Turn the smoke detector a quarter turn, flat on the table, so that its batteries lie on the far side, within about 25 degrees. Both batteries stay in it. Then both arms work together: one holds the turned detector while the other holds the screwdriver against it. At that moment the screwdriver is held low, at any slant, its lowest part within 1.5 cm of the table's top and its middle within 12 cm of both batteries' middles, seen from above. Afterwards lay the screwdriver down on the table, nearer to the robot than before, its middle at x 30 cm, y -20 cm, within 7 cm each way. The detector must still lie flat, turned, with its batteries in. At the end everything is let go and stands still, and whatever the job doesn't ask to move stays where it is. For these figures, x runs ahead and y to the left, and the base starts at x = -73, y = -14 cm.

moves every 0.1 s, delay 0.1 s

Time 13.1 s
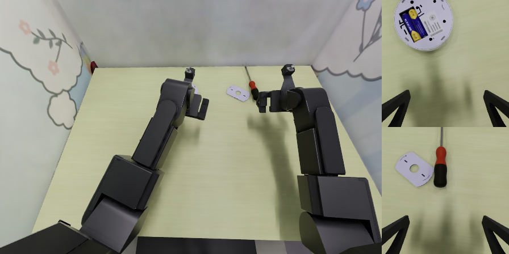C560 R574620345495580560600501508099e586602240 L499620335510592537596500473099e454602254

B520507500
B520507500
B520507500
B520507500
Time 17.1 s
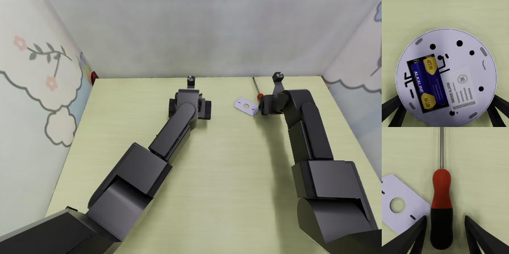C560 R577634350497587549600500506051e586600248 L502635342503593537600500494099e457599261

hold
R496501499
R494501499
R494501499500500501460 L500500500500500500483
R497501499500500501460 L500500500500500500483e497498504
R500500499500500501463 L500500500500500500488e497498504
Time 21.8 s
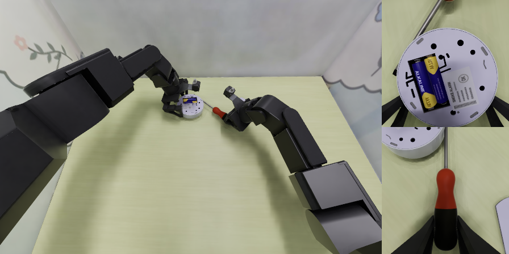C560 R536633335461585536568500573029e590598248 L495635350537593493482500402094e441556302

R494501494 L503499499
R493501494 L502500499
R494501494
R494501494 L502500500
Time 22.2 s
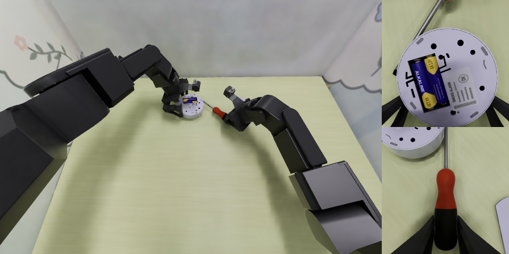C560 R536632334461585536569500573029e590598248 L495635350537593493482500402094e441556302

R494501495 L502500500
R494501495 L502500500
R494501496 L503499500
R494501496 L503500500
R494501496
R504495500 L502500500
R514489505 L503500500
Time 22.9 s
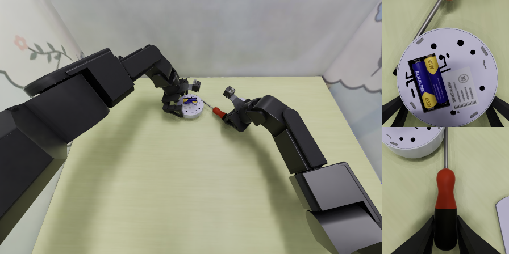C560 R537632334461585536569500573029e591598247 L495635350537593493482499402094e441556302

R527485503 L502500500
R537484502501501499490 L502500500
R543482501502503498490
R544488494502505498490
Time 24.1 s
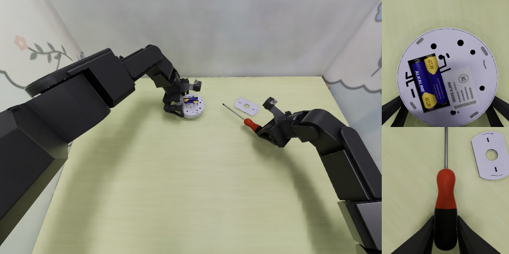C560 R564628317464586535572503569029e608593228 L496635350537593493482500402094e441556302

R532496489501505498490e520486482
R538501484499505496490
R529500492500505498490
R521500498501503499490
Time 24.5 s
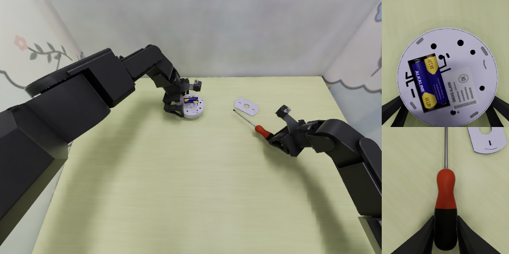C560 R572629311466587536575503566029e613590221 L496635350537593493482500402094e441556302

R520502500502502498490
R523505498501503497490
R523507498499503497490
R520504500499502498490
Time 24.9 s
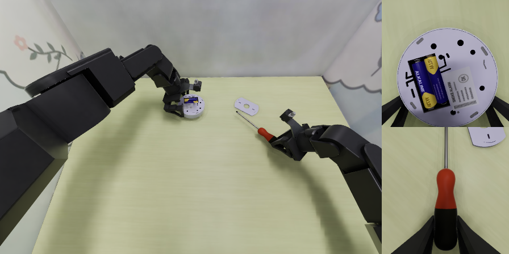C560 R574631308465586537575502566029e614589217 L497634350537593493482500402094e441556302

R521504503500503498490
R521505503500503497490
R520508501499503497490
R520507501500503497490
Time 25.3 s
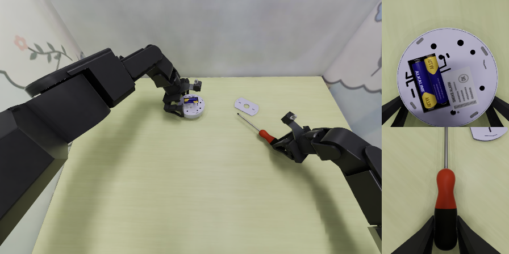C560 R575632308465586537575502566029e615589216 L497634350537593493482500402094e441556302

R519506501500503497490
R518503502499503498490
R517501504499503498490
R517499505500502497490
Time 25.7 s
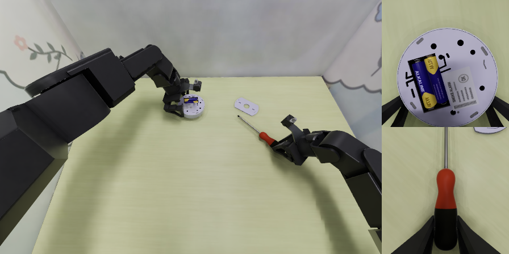C560 R576634307465586537575502566029e615589215 L496635350537593493482500402094e441556302

R516498506500502497490
R516498506500503498490
R516498506501503498490
R513498505
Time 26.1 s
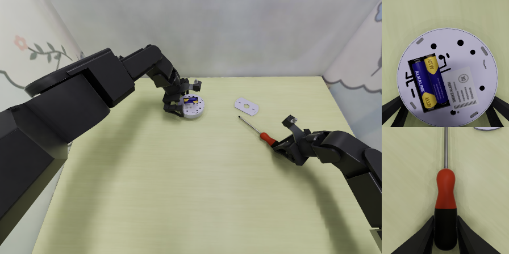C560 R578634307466586537576502565029e615588215 L496635350537593493482500402094e441556302

R506498503
R502499502
R502499502
R501499502
R501499502
R501499502
R501499502
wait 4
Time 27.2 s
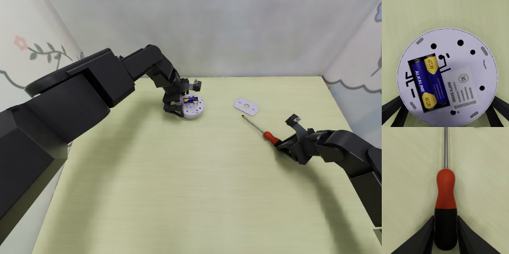C560 R580634308467587538577501564029e616588216 L496635350537593493482500402094e441556302

hold
hold
R500500500500500500536 L500500500500500500514
R500499500500500500536 L500500500500500500507
R500500500500500500532 L500500500500500500506
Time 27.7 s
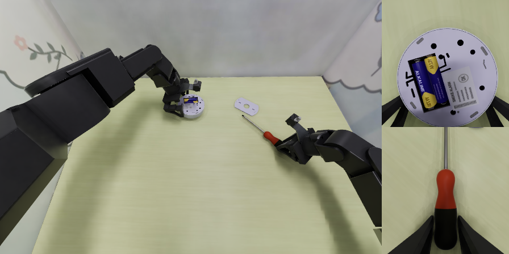C560 R580634308467587538577501564053e616587216 L496635350537593493482500402098e441556302

R499500499499500500511
hold
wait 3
R499496499501499501500 L496500501
R499491500502499502500 L491500502
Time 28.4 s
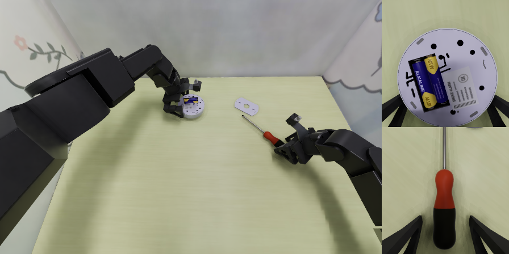C560 R580634308468587538577501564064e616587216 L496634350538592493482500402099e441556302

R500486499503500503500 L485496503
R500482499504500503500 L481492503
R498478498505500504500 L486479505
R498478495505499504500 L493467505
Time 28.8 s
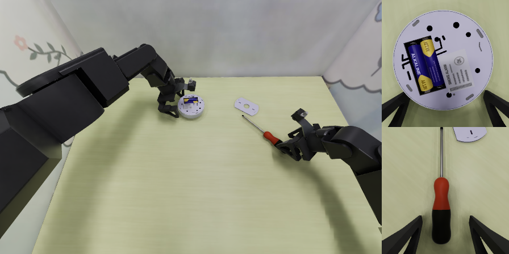C560 R580627311464583543577501563064e618586215 L490633350536593491482498402099e436555301

R499477493506499504500 L500456507
R499475493506499505500 L502452506
R499485493503499503500 L502470505e490487502
R499496494 L501488504e496489503
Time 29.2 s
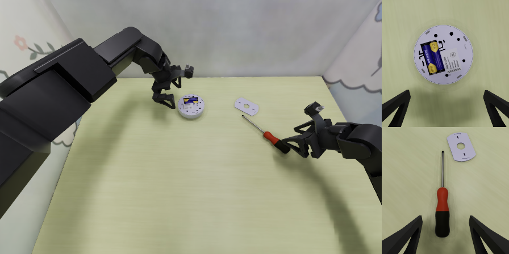C560 R581617310459577549577500564064e619585212 L491617351540592493483500401099e431553300

R499503494 L496500500501501503500
R498503494
R499503494 L501501499
R499502495 L501502499
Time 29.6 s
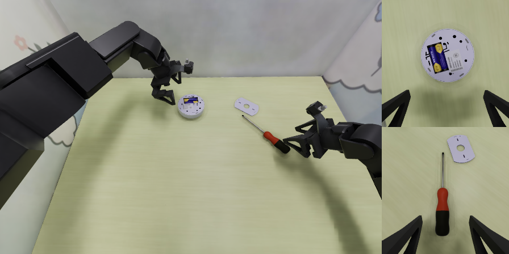C560 R580618310459577549577500564064e619585212 L490617352537593494482501402099e430551301

R499500497
hold
hold
hold
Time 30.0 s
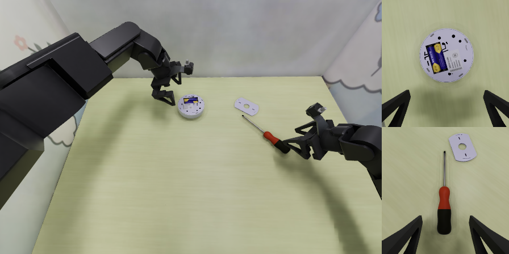C560 R580618309459577549577501564064e619584211 L490617351537593493482500402099e430551301

hold
hold
hold
hold
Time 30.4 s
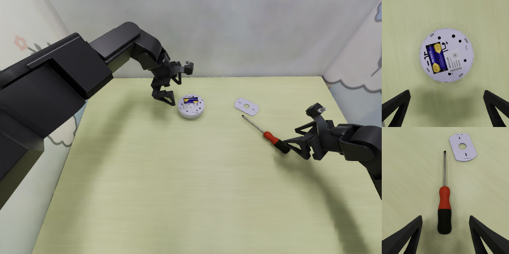C560 R580618309459577549577501564064e619584211 L490617351537593493482500402099e430551301

hold
hold
hold
hold
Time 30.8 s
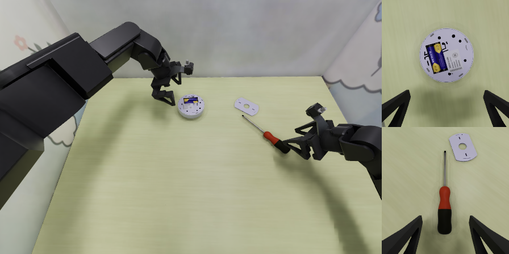C560 R580618309459577549577501564064e619584211 L490617351537593493482500402099e430551301

hold
hold
hold
hold
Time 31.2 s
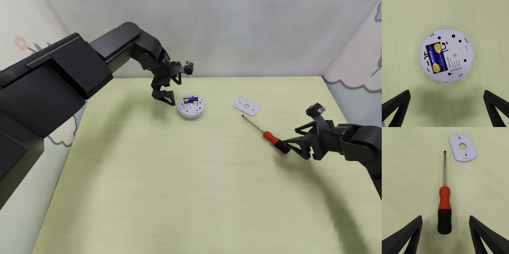C560 R580618309459577549577501564064e619584211 L490617351537593493482500402099e430551301

done
